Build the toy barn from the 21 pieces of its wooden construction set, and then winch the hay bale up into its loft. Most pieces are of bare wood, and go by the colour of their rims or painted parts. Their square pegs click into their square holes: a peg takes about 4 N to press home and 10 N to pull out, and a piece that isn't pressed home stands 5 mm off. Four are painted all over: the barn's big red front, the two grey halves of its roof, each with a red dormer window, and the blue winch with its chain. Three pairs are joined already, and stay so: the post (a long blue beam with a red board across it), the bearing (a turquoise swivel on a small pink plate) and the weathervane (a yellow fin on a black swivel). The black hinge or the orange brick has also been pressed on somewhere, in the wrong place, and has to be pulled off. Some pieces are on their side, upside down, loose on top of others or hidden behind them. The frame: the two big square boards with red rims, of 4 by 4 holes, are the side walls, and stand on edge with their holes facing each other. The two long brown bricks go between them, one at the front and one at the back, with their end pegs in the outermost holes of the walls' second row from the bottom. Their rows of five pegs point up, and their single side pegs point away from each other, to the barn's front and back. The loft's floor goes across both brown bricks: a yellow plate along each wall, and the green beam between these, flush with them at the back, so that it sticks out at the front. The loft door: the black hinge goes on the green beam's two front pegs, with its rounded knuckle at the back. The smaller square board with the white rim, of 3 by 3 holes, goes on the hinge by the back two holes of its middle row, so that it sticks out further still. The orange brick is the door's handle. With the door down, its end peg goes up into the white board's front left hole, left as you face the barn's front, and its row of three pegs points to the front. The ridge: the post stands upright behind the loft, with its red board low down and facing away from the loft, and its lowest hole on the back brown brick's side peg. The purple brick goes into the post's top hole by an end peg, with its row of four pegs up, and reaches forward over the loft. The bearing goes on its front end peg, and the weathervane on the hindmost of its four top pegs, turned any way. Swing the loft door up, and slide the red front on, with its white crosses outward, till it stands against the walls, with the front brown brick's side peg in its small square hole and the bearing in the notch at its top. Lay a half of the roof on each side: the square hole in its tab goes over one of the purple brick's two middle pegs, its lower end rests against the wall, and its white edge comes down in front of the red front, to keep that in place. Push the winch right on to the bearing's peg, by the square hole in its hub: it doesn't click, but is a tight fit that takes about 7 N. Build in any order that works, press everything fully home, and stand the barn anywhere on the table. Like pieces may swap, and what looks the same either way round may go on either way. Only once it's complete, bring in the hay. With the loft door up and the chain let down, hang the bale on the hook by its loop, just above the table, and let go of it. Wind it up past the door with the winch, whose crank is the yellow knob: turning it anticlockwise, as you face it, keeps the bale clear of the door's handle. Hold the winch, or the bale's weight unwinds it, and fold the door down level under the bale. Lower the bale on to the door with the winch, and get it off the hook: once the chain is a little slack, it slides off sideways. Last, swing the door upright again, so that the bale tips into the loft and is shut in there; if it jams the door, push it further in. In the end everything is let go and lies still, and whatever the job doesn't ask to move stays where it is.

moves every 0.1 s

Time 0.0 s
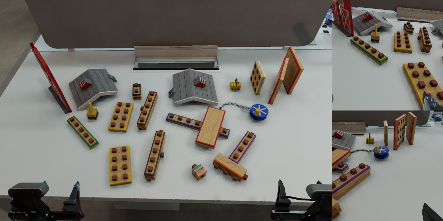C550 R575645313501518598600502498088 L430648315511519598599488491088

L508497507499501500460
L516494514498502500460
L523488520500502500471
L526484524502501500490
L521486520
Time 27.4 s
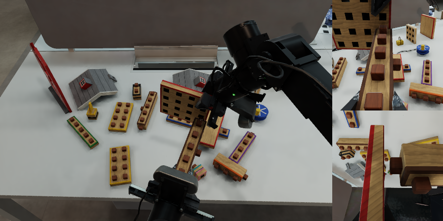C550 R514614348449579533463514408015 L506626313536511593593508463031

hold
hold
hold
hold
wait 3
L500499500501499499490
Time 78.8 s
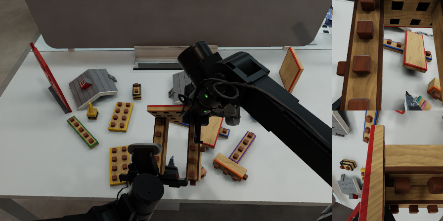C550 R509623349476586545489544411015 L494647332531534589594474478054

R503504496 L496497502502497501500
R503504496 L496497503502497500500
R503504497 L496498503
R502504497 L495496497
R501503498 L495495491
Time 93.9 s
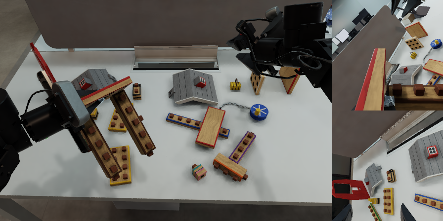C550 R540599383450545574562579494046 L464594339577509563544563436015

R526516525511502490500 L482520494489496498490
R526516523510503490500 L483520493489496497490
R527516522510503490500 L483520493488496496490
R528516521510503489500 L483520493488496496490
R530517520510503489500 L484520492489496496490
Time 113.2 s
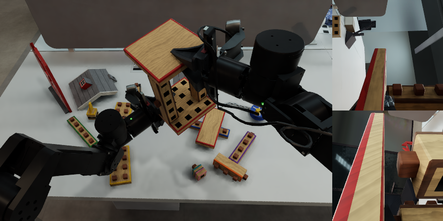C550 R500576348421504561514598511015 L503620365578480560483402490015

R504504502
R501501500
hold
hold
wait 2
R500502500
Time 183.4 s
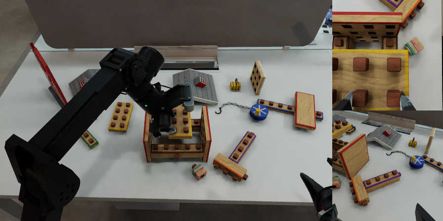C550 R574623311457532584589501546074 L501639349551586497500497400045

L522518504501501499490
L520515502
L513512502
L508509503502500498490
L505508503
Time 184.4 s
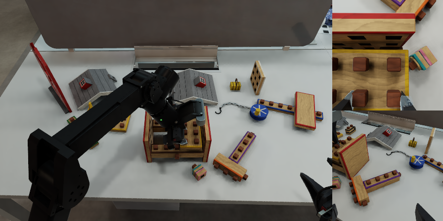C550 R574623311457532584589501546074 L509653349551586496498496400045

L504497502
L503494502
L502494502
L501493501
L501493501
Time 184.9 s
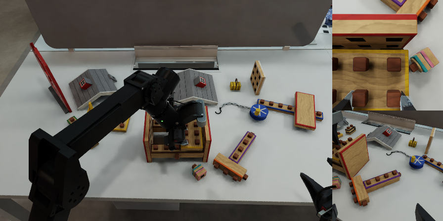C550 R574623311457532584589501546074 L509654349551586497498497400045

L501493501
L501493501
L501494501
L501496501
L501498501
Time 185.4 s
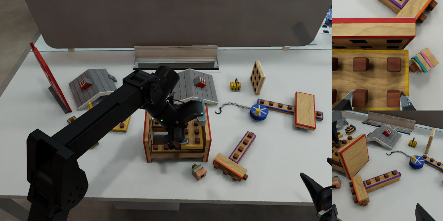C550 R574623311457532584589501546074 L509652349552585498498498400045

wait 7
L502502499
L504505499499499500490
L504505499
L502505499
L500505499
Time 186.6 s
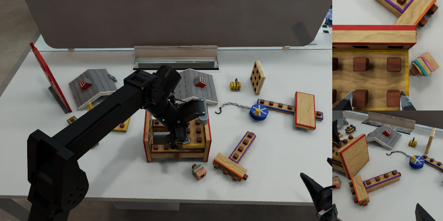C550 R574623311457532584589501546074 L511652349553585498499499400045

L500505499
L501505499
L500505499
L500505499
L500504499
L500502500
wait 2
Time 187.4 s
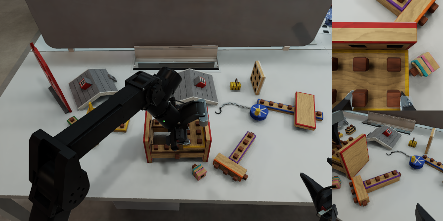C550 R574623311457532584589501546074 L511653349552585498499498400045

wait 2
L500502500
L500504499
L500505500
L500504500
L500503500
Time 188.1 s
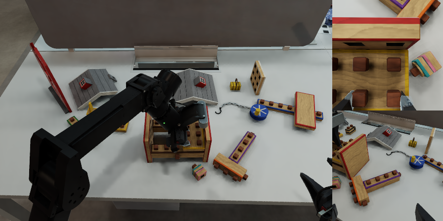C550 R574623311457532584589501546074 L511655349552585498499498400045

L500503500
hold
hold
hold
hold
hold
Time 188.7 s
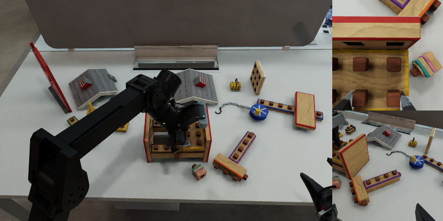C550 R574623311457532584589501546074 L511656349552585498499498400045

hold
L499501500500500500514
L499501500500500500512
L500501500500500500510
hold
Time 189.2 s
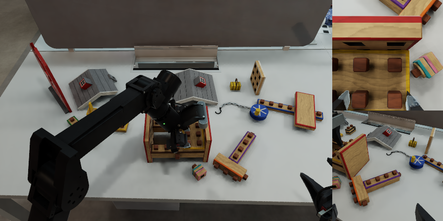C550 R574623311457532584589501546074 L511656349553585498499498400056

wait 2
L494492499
L490484499
L493485499
L496489501
L499495500
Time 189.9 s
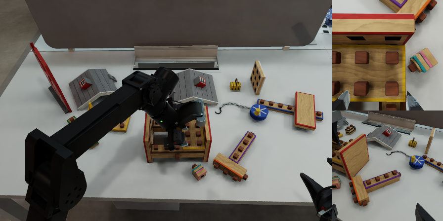C550 R574623311457532584589501546074 L509653349552585497499497400056

L500496499
L500496499
L500496500
L500496500
L500498500
L500498500
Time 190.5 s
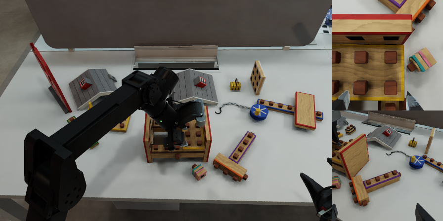C550 R574623311457532584589501546074 L509653348552585497499497400056

L500498501
hold
hold
hold
hold
L502495503499493502460
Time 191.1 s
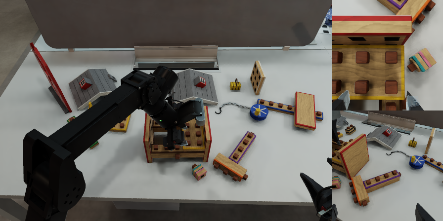C550 R574623311457532584589501546074 L509651349553585498500498400049

L504490507498486504460
L504490509497482506460
L504494505496481507478
L502497504496480507495
L501496505496479506500
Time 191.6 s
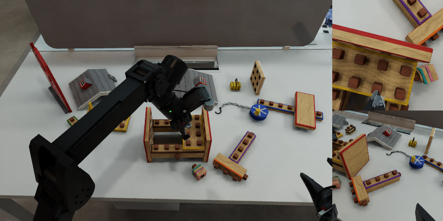C550 R574623311457532584589501546074 L512644353547588509526496404000

L501500506497479505500
L501504506497479504500
L502508506498479504500
L503511507499478503500
L504512508500478502500
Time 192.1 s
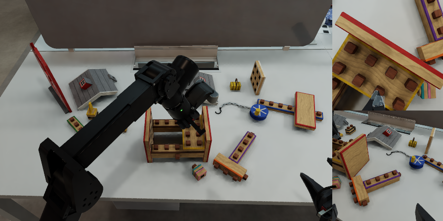C550 R574623311457532584589501546074 L514645355539590520555495416000

L505513509501479502500
L503513508501484501500
L501515506501489501500
L500513505501493501500
L500508505502494501500
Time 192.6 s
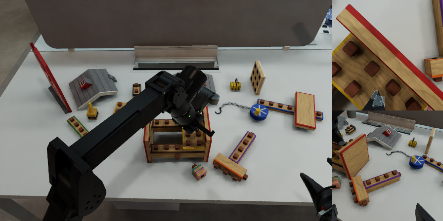C550 R574623311457532584589501546074 L516651356534591525569495427000

L500506505502494500500
L500507504502494501500
L500505504503495500500
L500502504503497500500
L500499503502498501500
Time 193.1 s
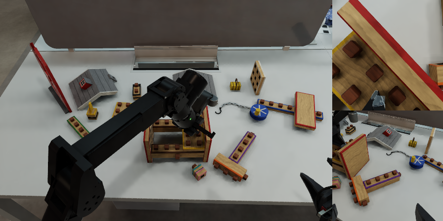C550 R574623311457532584589501546074 L516654357533590528572495431000

L499497503
L499499502
L498503501
L498503501
L498503501
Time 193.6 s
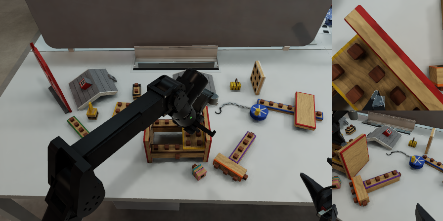C550 R574623311457532584589501546074 L516653357532590529573496432000

L499503501
L500503500
L500502500
hold
hold
L500505500
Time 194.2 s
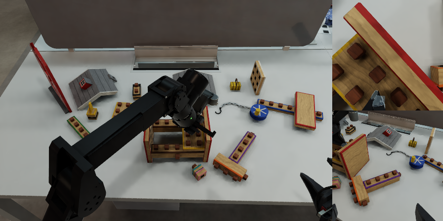C550 R574623311457532584589501546074 L516654357531590529573497432000

L501511500
L500515500499500500500
L500515500499500500500
L496522494496500503500
L493528490493500505500
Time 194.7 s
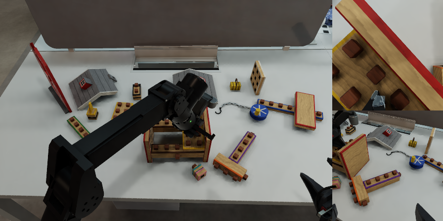C550 R574623311457532584589501546074 L516656357531590530573497432000

L491531488491500507500
L489534486490500508500
L487537484489500509500
L486539482488500509500
L485540482488500510500
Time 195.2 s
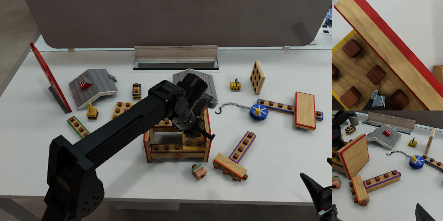C550 R574623311457532584589501546074 L516657357531590529573497432000

L484541480487500510500
L484541480487500510500
L484541479487500510500
L482542478486500511500
L482541478486500511500
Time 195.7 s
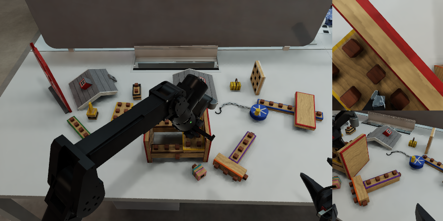C550 R574623311457532584589501546074 L516657357531591529574497432000

L483541478486500511500
L483541478486500511500
L483541478487500511500
L483541478487500511500
L482541478487500511500
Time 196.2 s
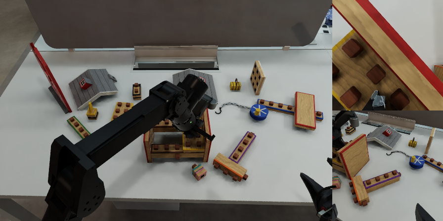C550 R574623311457532584589501546074 L516657357531591529574497432000

L482541478487500511500
L482541478486500511500
L483541478486500511500
L486525484490500508529
L489508491494500506529
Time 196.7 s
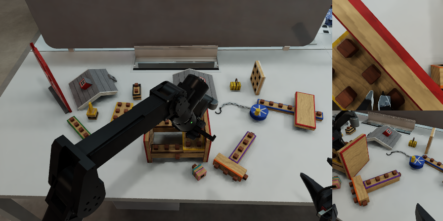C550 R574623311457532584589501546074 L516657357530591528574496432015

L491497497497499505520
L500500500500500500508
L500500500500500500508
L500500501500500500508
L500500500500500500508
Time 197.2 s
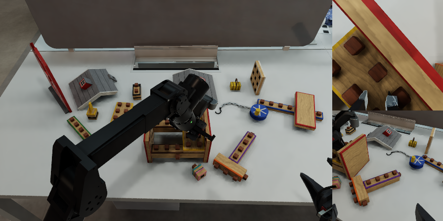C550 R574623311457532584589501546074 L515657357529592528574497433020

L500500500500500500508
L500500500500500500508
L497489503500499500496
L494478505501498499500
L486466510502495498500
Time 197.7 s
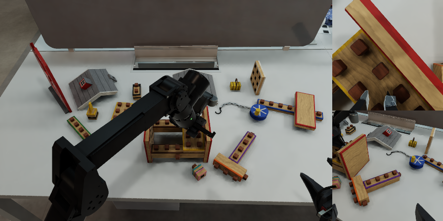C550 R574623311457532584589501546074 L515653358529591529575497434018

L476462515503493497500
L466462520504490497500
L461464522504488496500
L458465522505487496500
L457466521505487496500
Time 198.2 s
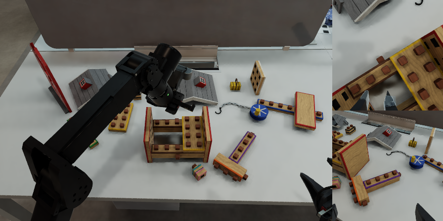C550 R574623311457532584589501546074 L498638368527588539585497448018

L460477518503488497500
L463489515501488498500
L468495512500490499500
L471505511498491501500
L472513510496492502500
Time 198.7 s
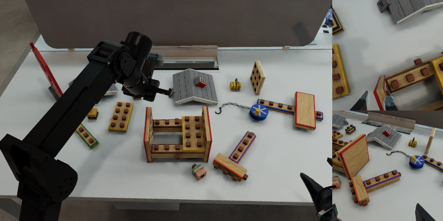C550 R574623311457532584589501546074 L482636376521588543593495463018

L473519509495492502500
L473524508494492502500
L473525508494492502500
L474525507494492502500
L474525506494492502500
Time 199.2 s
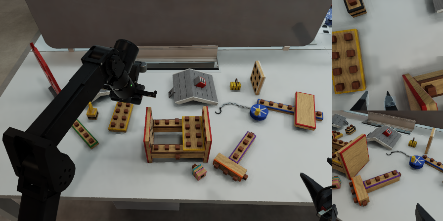C550 R574623311457532584589501546074 L469647380513592536597496476018

L476523504494493502500
L479521503495494502500
L483517502496495501500
L487514502497497501500
L490511502498498501500
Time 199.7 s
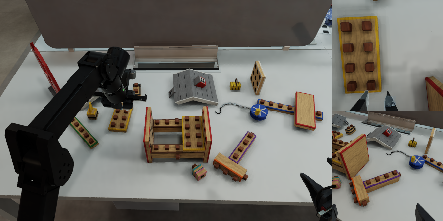C550 R574623311457532584589501546074 L461656381508595530599497484018

L493510502499498501500
L494508502
L494507503500498500500
L494505503
L494505503499498500500
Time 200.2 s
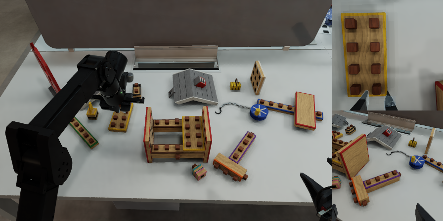C550 R574623311457532584589501546074 L458659381507596529599497487018

L495506502
L497504500
L498501500
hold
hold
hold
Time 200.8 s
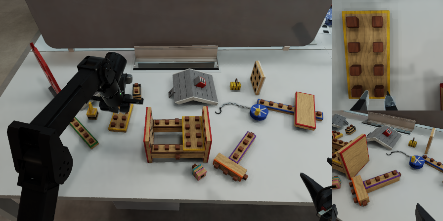C550 R574623311457532584589501546074 L457661381506596528599497488018

L499509504500499500512
L499516506500499500512
L500520506500499500506
L500513503
L500509504
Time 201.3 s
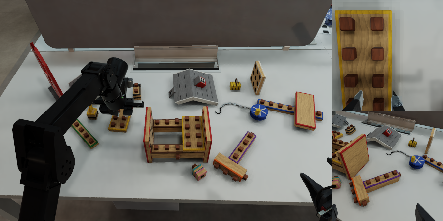C550 R574623311457532584589501546074 L457667383506596528599497488029

L500509504
L499510504
L499510503
L499508503
L500508502
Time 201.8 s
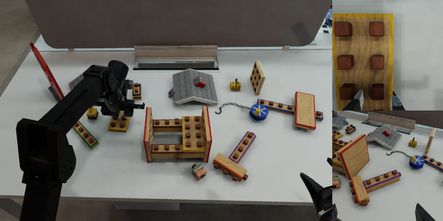C550 R574623311457532584589501546074 L457670384506596528599497489029

L500509502
L499507502
L499504501
hold
hold
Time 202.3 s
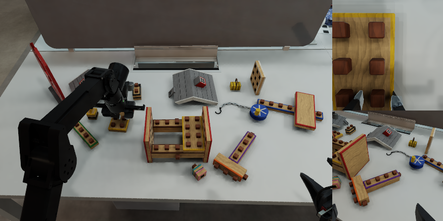C550 R574623311457532584589501546074 L457673385506596528599497489029

hold
hold
L500500500500500500471
L500500500500500500471
L500500500500500500486
L500500500500500500488
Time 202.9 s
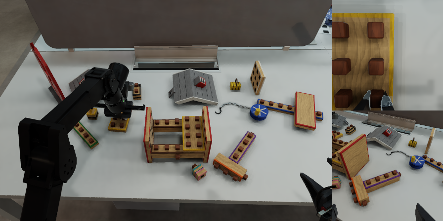C550 R574623311457532584589501546074 L457673385506596528599497489013

L500500500500500500488
L500500500500500500488
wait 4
L501487500
L502474500
L506459499507500498490
L510454498512500496490
L518448493515499495490
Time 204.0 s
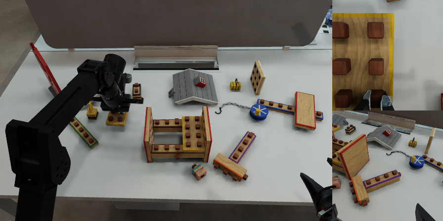C550 R574623311457532584589501546074 L458660383508593535599495489013

L527445490517499494490
L533449481510498495490
L534453476504497496490
L530457468500497497490
L527457463499497497490
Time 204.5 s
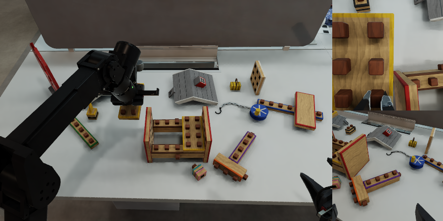C550 R574623311457532584589501546074 L474639372513589544599490490013

L529469470500496497490
L530484477500496498490
L530494482499497498490
L531498484499497498490
L533502486499496498490
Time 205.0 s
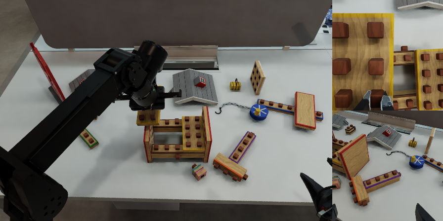C550 R574623311457532584589501546074 L489633362515589543599486494013

L519503492500497499490
L517505492498498501490
L520507493496497502490
L516513491493497505490
L511518488490499507490
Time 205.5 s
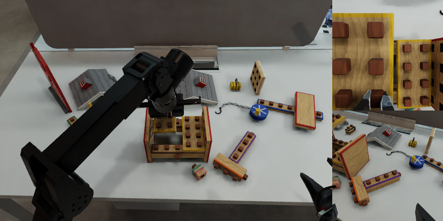C550 R574623311457532584589501546074 L500637358512592537599488497013

L501521490491499508490
L495521492493499507490
L496517494495499506490
L496514497498499503490
L495512498
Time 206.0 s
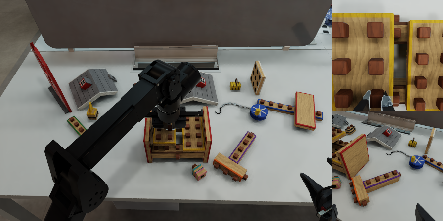C550 R574623311457532584589501546074 L498649354503596526600498499013

L497505500
L499499502503500499490
L499500502
L498501502
L497501502
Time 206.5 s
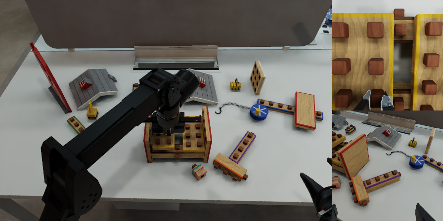C550 R574623311457532584589501546074 L498653354503596526600498499013

L497499502
L498497502
L500494502
L500494501
L500494501
L499494501
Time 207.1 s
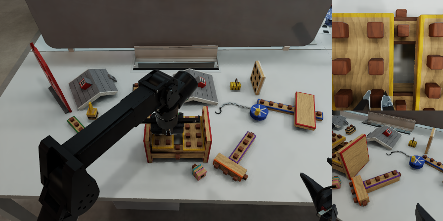C550 R574623311457532584589501546074 L497653354503596527600497499013

L499495501
L500496501
hold
hold
hold
